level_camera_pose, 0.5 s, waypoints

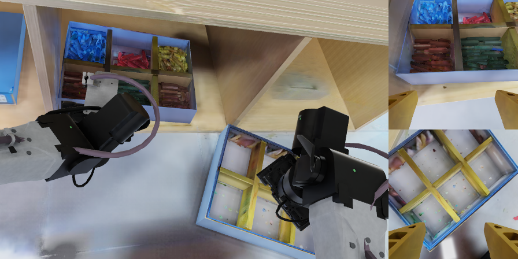R 333 499 174, 40 90 19, 58 -8 -81, 61. L -28 588 348, -2 63 78, 100 -2 5, 83. Camera 691, 25 84 48, 96 -29 0
R583625294540590519558492419061 L493647337498563578600498505083

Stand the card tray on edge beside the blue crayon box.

R586636287554584502513494401050 L489645327503560580600492503094
